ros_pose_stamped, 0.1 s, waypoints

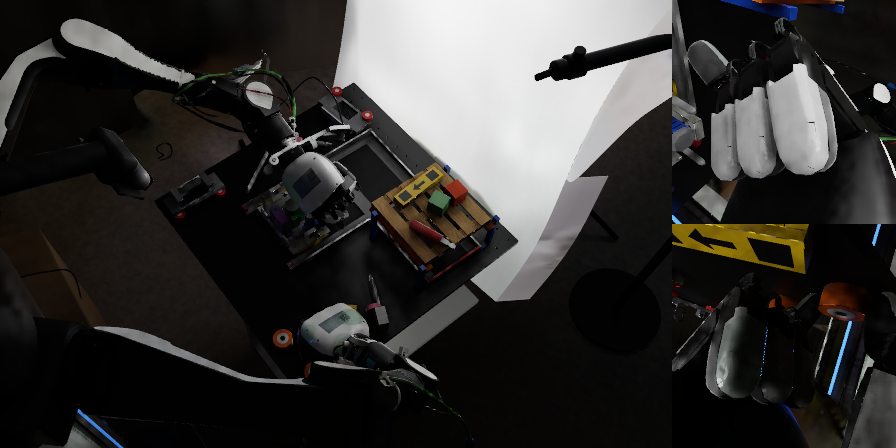R 243 -229 14, -68 19 -71, -29 -96 2, 32, tips 36 100 70, 38 43 75, 23 74 6, 39 72 -7, 54 70 -20. L 470 -22 60, 1 -8 -100, -21 -98 8, 37, tips 35 -105 75, 36 -42 78, 19 -74 13, 34 -73 -1, 48 -73 -14. Camera 27 -540 1142, 33 39 -86, 76 -65 0
right_pose: {position: {x: 0.2434, y: -0.2287, z: 0.0136}, orientation: {x: -0.913, y: 0.137, z: 0.381, w: 0.047}}
right_gripper: {position: 0.0324}
right_thumb: {thumb_x: 0.0364, thumb_y: 0.1003, thumb_z: 0.0704}
right_index: {index_x: 0.0376, index_y: 0.0432, index_z: 0.0755}
right_middle: {middle_x: 0.0231, middle_y: 0.0743, middle_z: 0.0058}
right_ring: {ring_x: 0.0387, ring_y: 0.0723, ring_z: -0.0069}
right_little: {little_x: 0.0542, little_y: 0.0704, little_z: -0.0195}
left_pose: {position: {x: 0.4703, y: -0.0220, z: 0.0600}, orientation: {x: 0.994, y: -0.104, z: 0.007, w: 0.039}}
left_gripper: {position: 0.0374}
left_thumb: {thumb_x: 0.0353, thumb_y: -0.1050, thumb_z: 0.0747}
left_index: {index_x: 0.0356, index_y: -0.0419, index_z: 0.0779}
left_middle: {middle_x: 0.0193, middle_y: -0.0736, middle_z: 0.0134}
left_ring: {ring_x: 0.0341, ring_y: -0.0733, ring_z: -0.0005}
left_little: {little_x: 0.0484, little_y: -0.0729, little_z: -0.0144}

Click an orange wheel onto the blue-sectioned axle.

right_pose: {position: {x: 0.2444, y: -0.2209, z: 0.0104}, orientation: {x: -0.915, y: 0.135, z: 0.376, w: 0.059}}
right_gripper: {position: 0.0088}
right_index: {index_x: 0.0376, index_y: 0.0430, index_z: 0.0755}
left_pose: {position: {x: 0.4701, y: -0.0223, z: 0.0601}, orientation: {x: 0.994, y: -0.104, z: 0.009, w: 0.037}}
left_gripper: {position: 0.0436}
left_thumb: {thumb_x: 0.0354, thumb_y: -0.1042, thumb_z: 0.0746}
left_index: {index_x: 0.0357, index_y: -0.0435, index_z: 0.0775}
